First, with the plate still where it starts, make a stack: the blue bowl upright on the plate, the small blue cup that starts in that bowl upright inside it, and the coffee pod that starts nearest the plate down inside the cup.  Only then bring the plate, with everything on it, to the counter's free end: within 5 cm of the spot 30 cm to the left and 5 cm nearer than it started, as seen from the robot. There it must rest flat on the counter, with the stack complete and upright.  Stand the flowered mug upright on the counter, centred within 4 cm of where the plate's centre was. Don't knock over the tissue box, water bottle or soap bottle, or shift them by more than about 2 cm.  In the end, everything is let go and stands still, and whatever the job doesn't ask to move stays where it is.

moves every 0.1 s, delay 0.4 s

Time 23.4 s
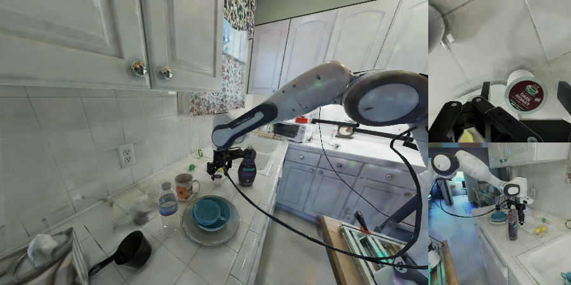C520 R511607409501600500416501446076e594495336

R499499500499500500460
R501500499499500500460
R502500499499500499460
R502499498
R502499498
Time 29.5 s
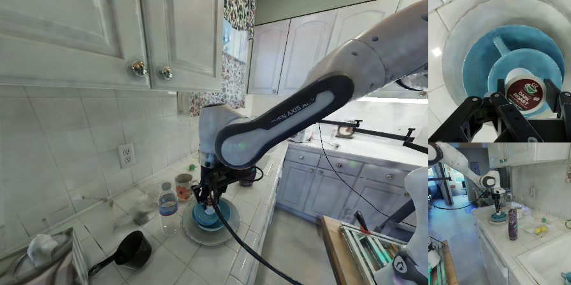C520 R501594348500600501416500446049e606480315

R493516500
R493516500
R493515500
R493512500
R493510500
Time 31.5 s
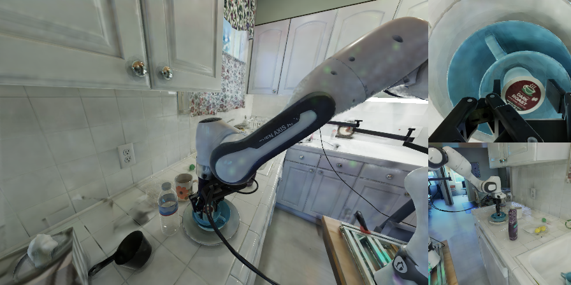C520 R499603348500600500415500447057e601483316

R501498500
R501499499
hold
hold
hold
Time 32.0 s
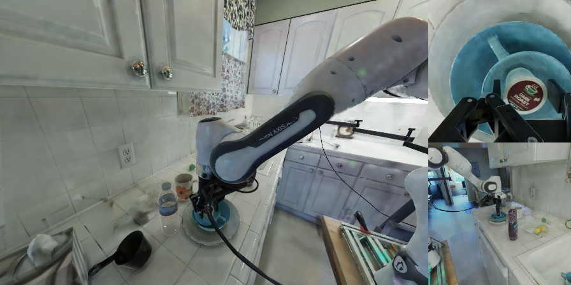C520 R500603348501600500415501447057e601483316

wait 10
R501488500
R501475500
R507463499499500503500
R513454498498500506500
R527466499495501510491
R541480498492502514491
R539493499493502513493
R542503504493502516493
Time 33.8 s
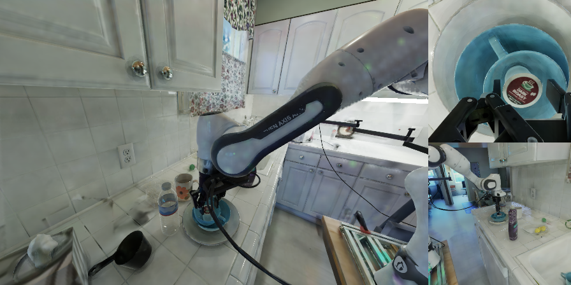C520 R500595348499600499415498447057e606480315

R541506507493503519493
R541509513492503521487
R543509520492504522492
R539509527493504521488
R533508530494504519494
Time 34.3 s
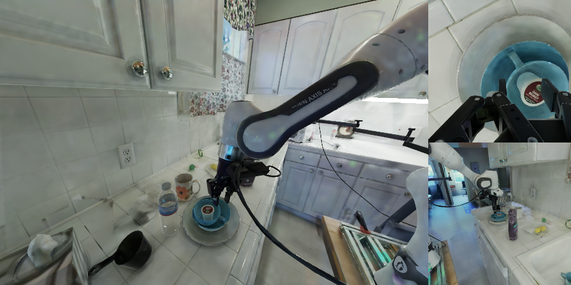C520 R513591347483598487416479450040e621473315

R525507529496504516500
R515509527498503513500
R508510523499503510500
R503510520499502507500
R501511518499501505500
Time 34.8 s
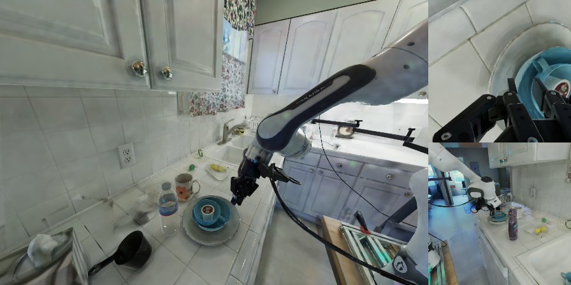C520 R527595354459587474423452459026e631470316

R500512517499501504500
R500513517499501503500
R499513518499501503500
R499513518
R498512518499501502500
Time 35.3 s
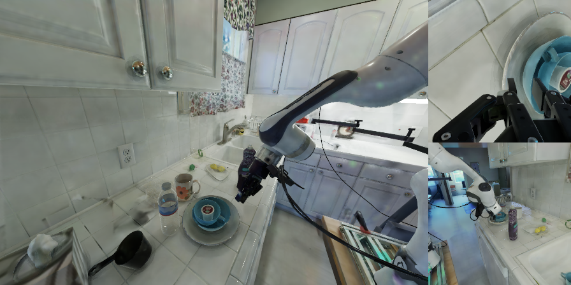C520 R529597358449581472428442462026e631470317

R496509517
R495507515
R495506514
R495505513
R495505513
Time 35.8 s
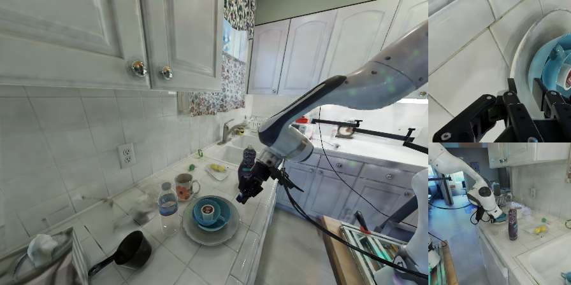C520 R531599360446579471430438463026e630471318

R495505513
R495505511
R496505508
R498503504
hold
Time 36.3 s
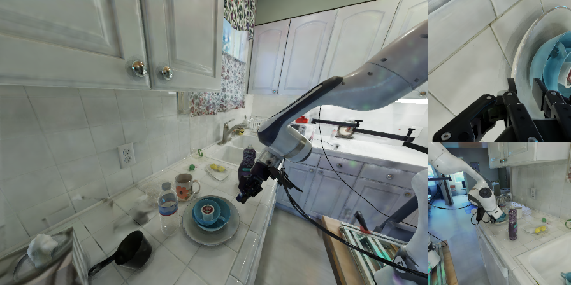C520 R530600361445579471430438464026e628471319

hold
R500498498
R501498498
R501498498
R501498498
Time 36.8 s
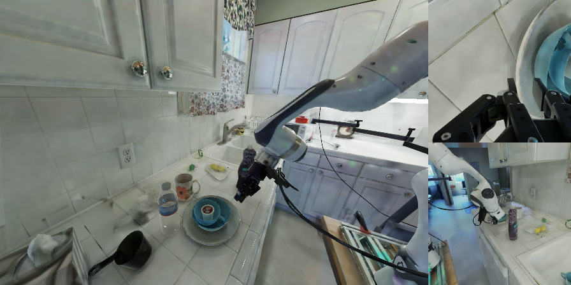C520 R529601364446579471430439464026e626472320

R501498498
R501498498
R501498498
R501498498
R501498499
R501498499
R502499499
R502500499
R502500499
R502501499
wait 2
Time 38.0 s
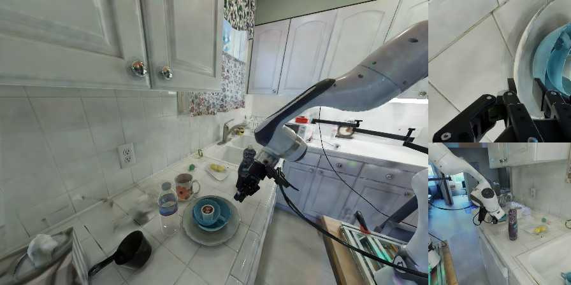C520 R529601364445579471430438464026e626472320

hold
hold
hold
R496507499
R493513498
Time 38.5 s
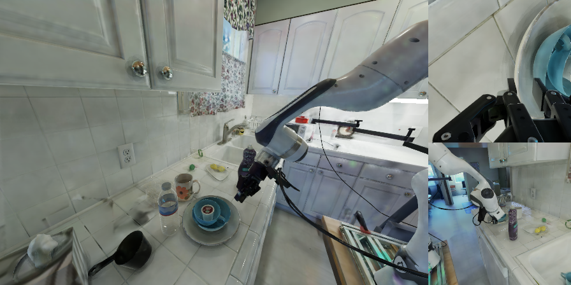C520 R529601363446579471430438464026e626472320

R491517498
R490521498
R490522499
R489521501
R487519503
R486517504503500499500
R486517504503500499500
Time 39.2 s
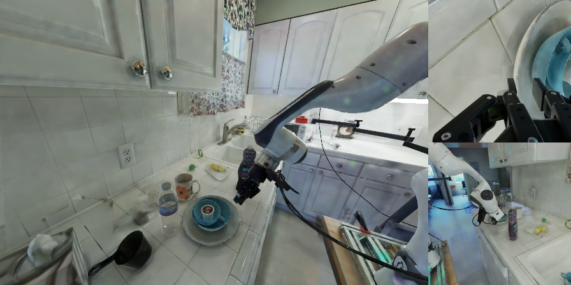C520 R528603361444578470431437465026e625472320

R487517504503500498500
R489515505503500498500
R490513506503500498500
R491511507503500498500
R492510507503500498500
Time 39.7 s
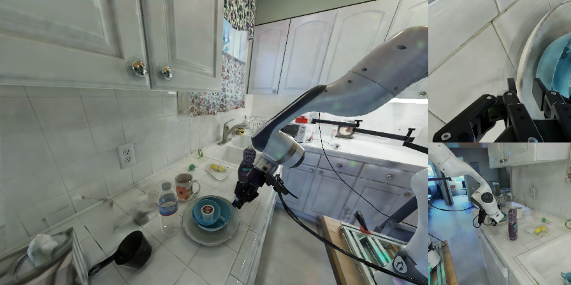C520 R527606360444577470431437465026e622474321

R492509507
R492510506
R493509505502500499474
R495507504501500499474
R498504503500500500477
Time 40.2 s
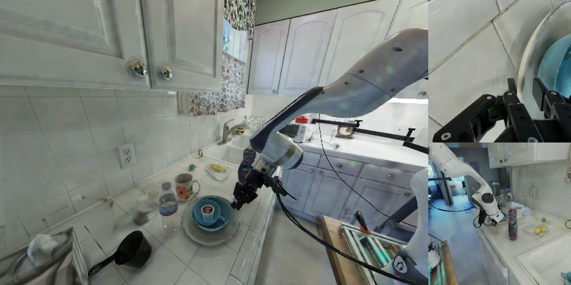C520 R526607360445578471430437465026e620474321

R500501503500500500487
R502500502
R503500501
R503500501
R503500501
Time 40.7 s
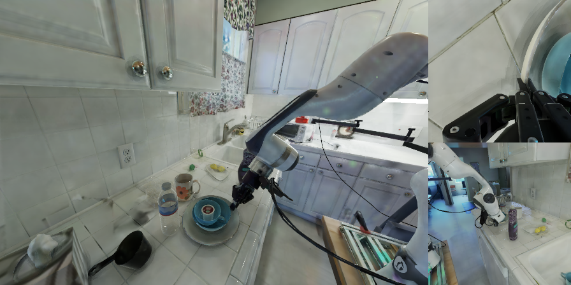C520 R523609361446579472430439463004e617475322

R503500501
R503500501
R502500500
hold
R502500499
R501500498
R501500498
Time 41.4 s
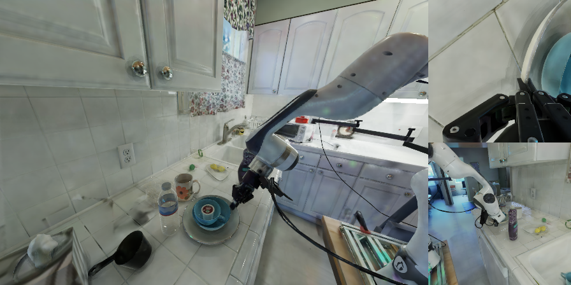C520 R524609361446579472430439463004e617475322

R501500498
R501500498
R501500498
R501500498
R501500498
R501500498
R501500498
R501500498
R501500498
R501500498
R501500498
R501500498
R501500498
R501500498
R501500498
R501500498
R505494499498500504496
R509487500496500507496
R515484491496500508496
R518481483498500508496
R515480470500500507496
R508478459501499506496
R502477460502499506496
R493477458503500506496
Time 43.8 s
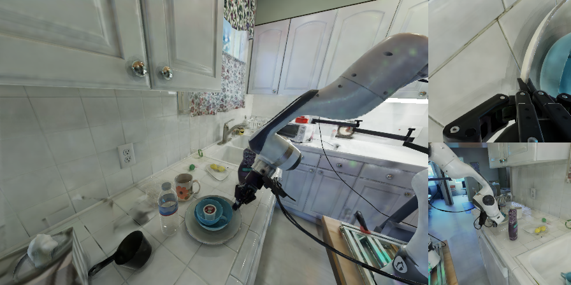C520 R528610359444576469431436467004e620474322

R487476458503500506496
R484476463503500506496
R479475463504500506496
R475475463504501506496
R473475466503502506496
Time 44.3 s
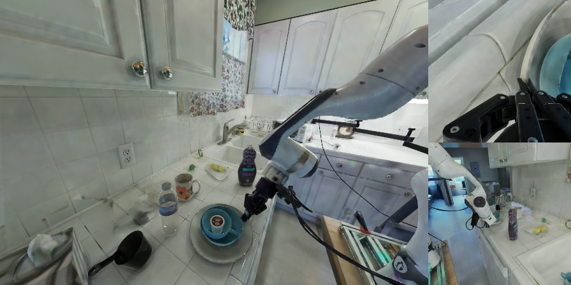C520 R533609344444576466431435468004e626472318

R470476464503501507496
R467476464503501507496
R467476468503501507496
R463476468503501506496
R458476468503501507496
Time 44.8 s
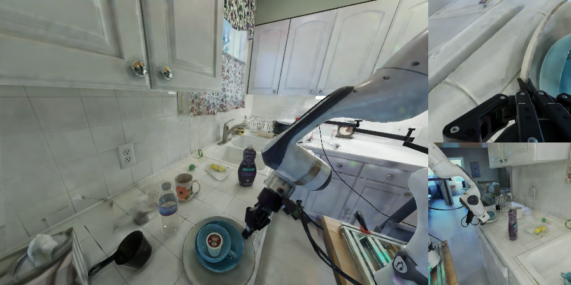C520 R530609328444576466431435467004e627471313

R456477471503502507496
R453480469502502506496
R451483468502501506496
R452485471502501505496
R449486470502501505496
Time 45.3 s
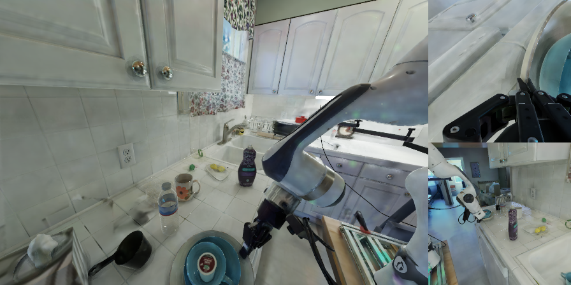C520 R524608314444576467432435467004e626471310

R448487468502502505496
R449487470502502505496
R452488471502502505496
R455489475502502505496
R459489480502502505496
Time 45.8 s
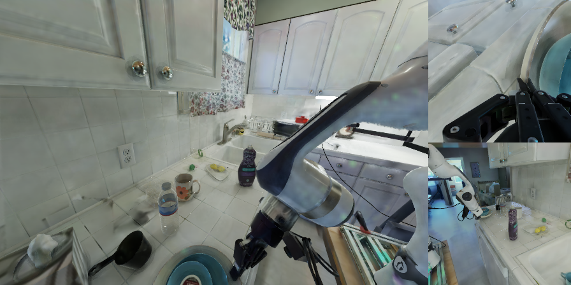C520 R516608301443575466432434467004e620473307

R462488483502501505496
R465487487502501505496
R470489490504501503496
R473492493504501502496
R476494494505501500496
